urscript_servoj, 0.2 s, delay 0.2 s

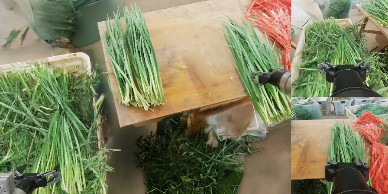R joints 22 41 -75 84 101 -23 20, 673 -221 35, 61 19 -77, 30 -95 0, 50. L joints 0 14 88 -124 -87 -8 -25, 287 446 -20, 61 8 -79, 14 -99 0, 103. Camera 171 106 820, 42 5 -91, 12 -99 0
servoj([0.3764, 0.7184, -1.3126, 1.4593, 1.7595, -0.4028, 0.3520]) # right
rq_move(131) # right
servoj([-0.0080, 0.2518, 1.5357, -2.1558, -1.5226, -0.1449, -0.4403]) # left
rq_move(1) # left

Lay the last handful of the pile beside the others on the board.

servoj([0.4465, 0.7200, -1.2768, 1.5199, 1.8311, -0.4826, 0.4280]) # right
rq_move(230) # right
rq_move(0) # left
